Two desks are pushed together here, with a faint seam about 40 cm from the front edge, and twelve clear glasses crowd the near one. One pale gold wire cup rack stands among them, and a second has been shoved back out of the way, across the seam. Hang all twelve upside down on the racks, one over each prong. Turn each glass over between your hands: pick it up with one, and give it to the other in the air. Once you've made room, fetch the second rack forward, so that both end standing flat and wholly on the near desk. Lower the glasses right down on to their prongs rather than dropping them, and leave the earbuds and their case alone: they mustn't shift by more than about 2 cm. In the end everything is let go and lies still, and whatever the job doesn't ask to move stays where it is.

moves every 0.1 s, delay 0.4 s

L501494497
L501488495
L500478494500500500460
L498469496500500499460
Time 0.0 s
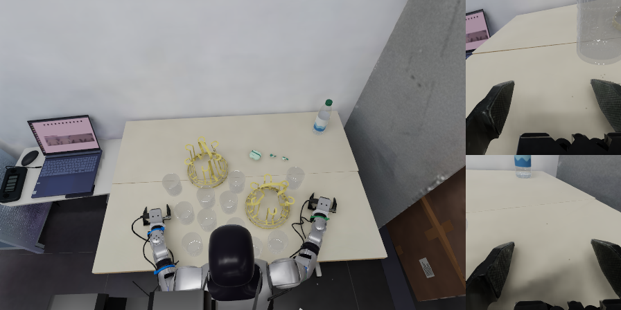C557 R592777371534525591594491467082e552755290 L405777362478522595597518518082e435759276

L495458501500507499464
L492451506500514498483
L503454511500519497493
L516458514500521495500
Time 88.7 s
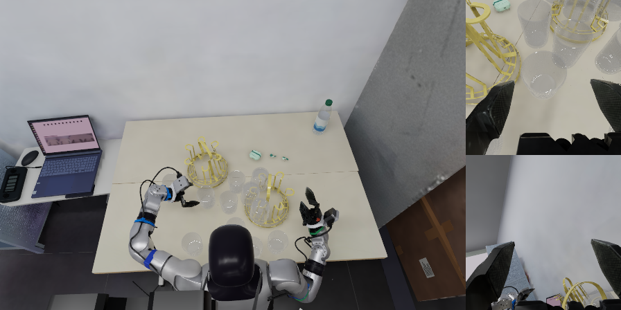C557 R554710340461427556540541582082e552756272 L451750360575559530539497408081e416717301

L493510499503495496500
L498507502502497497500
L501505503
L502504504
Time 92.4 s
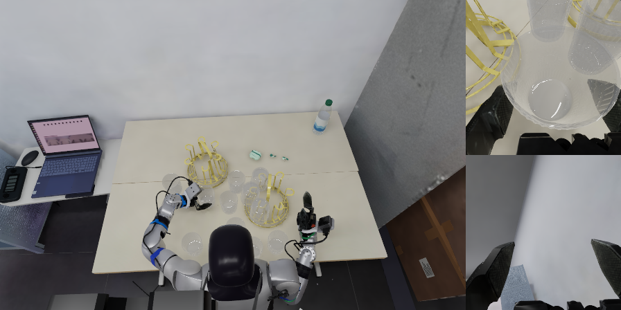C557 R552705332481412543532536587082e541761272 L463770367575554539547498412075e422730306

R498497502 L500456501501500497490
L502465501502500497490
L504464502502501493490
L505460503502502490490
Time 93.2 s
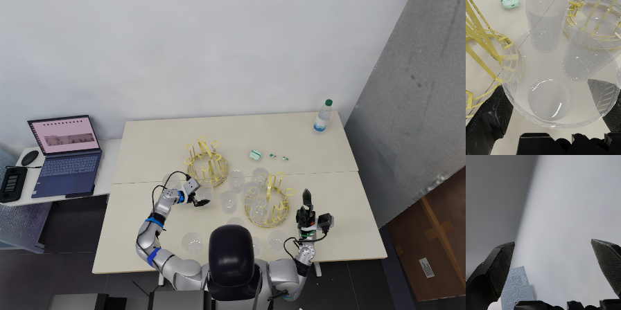C557 R551702334480412544533536587082e540761274 L462756367576553537546497411075e420722306

Re495502503 L526459500500504483490
L530460498500505482490
L529464498500505483490
L530466497500504483490
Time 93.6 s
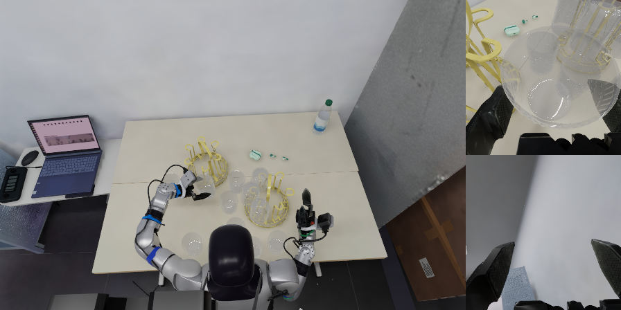C557 R551702334480412543532536588082e540761275 L466743368584542535543491410075e420720307

L534465496500505482490
L532467495500505483490e510509509
L532466494500505483490e512509509
L533466493500506482490
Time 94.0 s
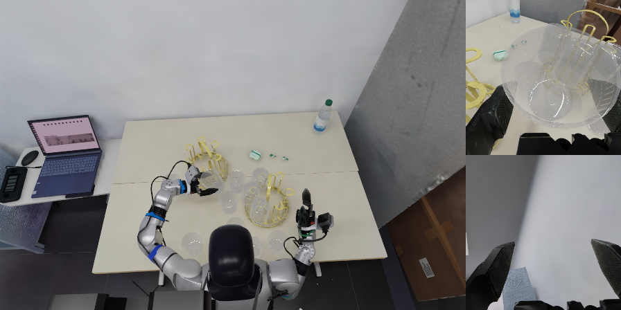C557 R551702334480412543531536588082e539761275 L475734368591527531536482409075e423721310

L529469494500505484490
L530470492499505483490
L532468491499505483490
L532467489499506483490
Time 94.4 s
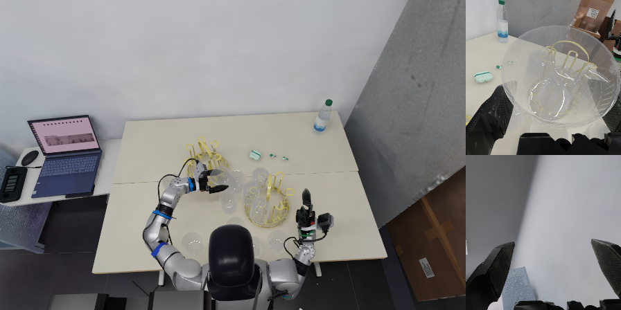C557 R551702334480412543532536588082e539761275 L487726367596511525527475407075e426724313

L531468489499506483490
Re495501503 L532466489499506482490
Re495501504 L530466488499506483490
L529466487498505483490
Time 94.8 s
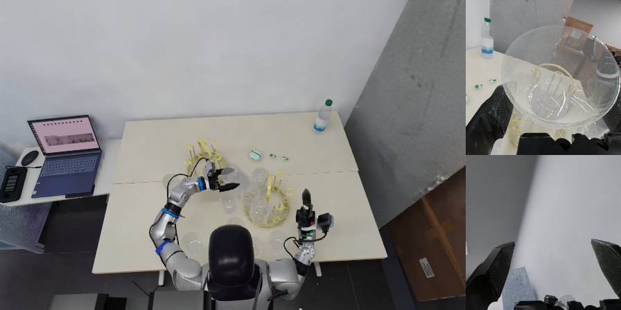C557 R551702334480412543532536588082e539761275 L499720364598496519517468407075e432727316

L528466487498505483490
L528466485498506483490
L527466485498505483490
L527465484497505483490
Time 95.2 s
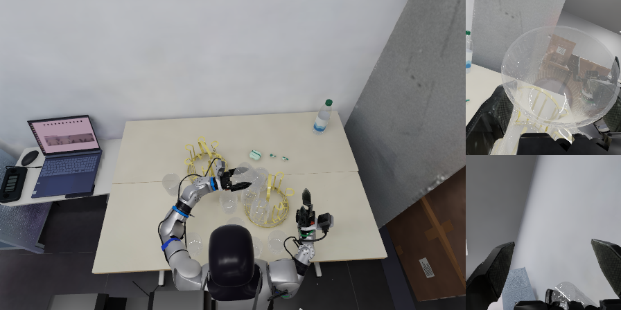C557 R551702334481412543532536588082e538762276 L509713362597481514506463407075e438730319

L526466483496505483490
L525465481496505484490
L524466481496505484490
L521468482497505486490e529505499
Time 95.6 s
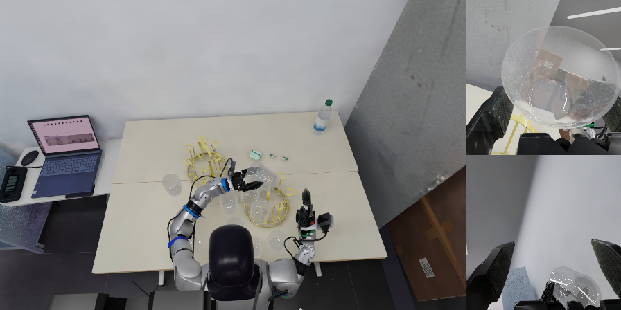C557 R551702334480412543532536588082e538762276 L521705357593465509493459409075e446732321

L517472484497504487490e526505497
L512477488498502490490
L510482490498502492490
L508484490499502493490
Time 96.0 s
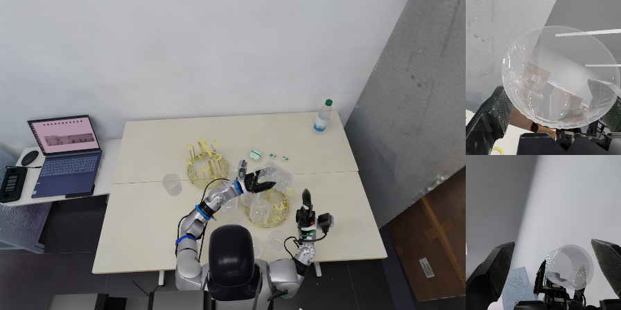C557 R551702334480412543532536588082e538762276 L530696352587451506481455412075e455734322

L505487492500502494490
L504487492500501494490
L504487491500502495490
Re495501503 L505487490500502495490
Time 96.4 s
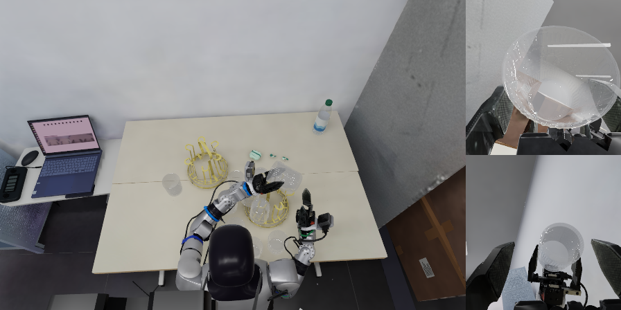C557 R551702334480412543532536588082e538762276 L535692349583444507476454414075e462735321

Re495501504 L505487490500502495490
L505487490500502494490
L504488492501502495490
L502490493501502496490
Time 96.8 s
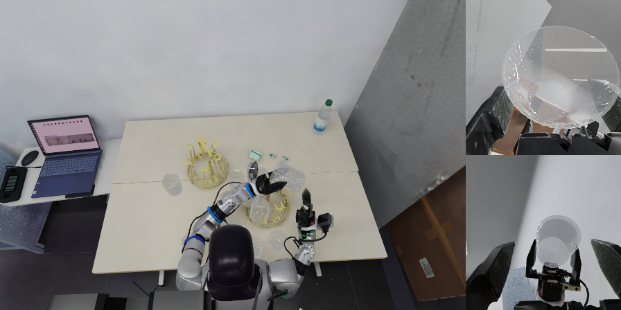C557 R551702334481412543532536588082e538762276 L537690348581442507474454415075e464735321

L500492494501502497490
L499492493501502497490
L500492493502501497490
L500492493502501497490
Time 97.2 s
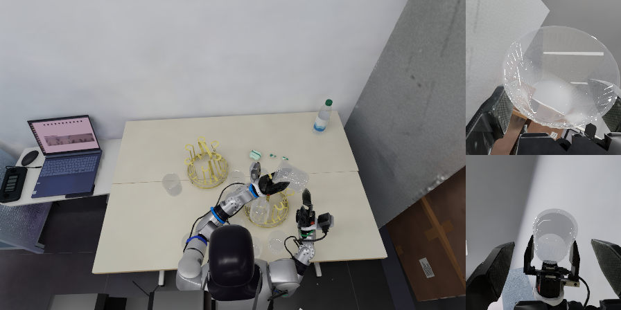C557 R551702334481412543532536588082e537762277 L538688347579439507472454416075e466735321

L499494494
L500496495
L500498497
hold
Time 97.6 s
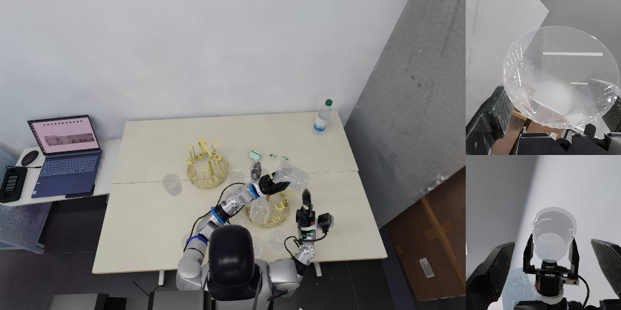C557 R551702334480412543532536588082e537762277 L538687347578438507471454416075e467735321

hold
hold
R500495502
R499491504
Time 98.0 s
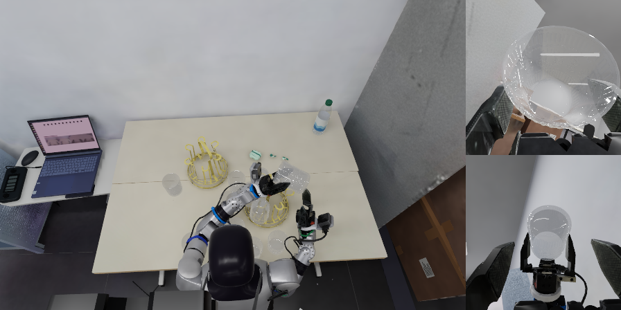C557 R551702334480412543532536588082e537762278 L538686346577437506470456416075e467735321

R498485506
R498481508
R498477509
R497476511
R497477511
R497479510
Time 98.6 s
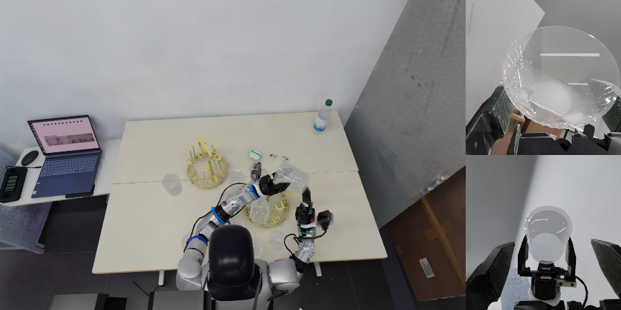C557 R550698336480412544533536587082e538762281 L538686346577437505470456416075e467735321

R498485508
R499489506
R499493504
R500496502
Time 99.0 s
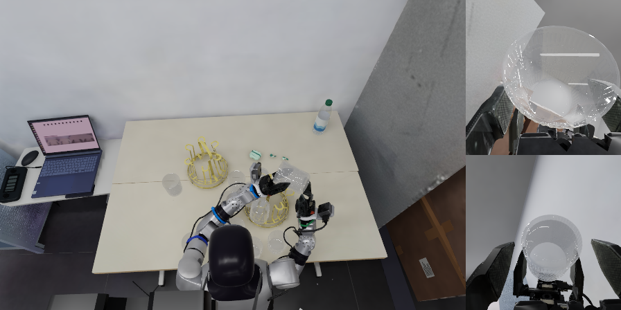C557 R549690340480412544534536587082e540761287 L538686346577437505470456416075e467735321

R500498501500498501474
R500498500500498501474e497500504
R500499500500499501485e497500504
R499499500500499501486
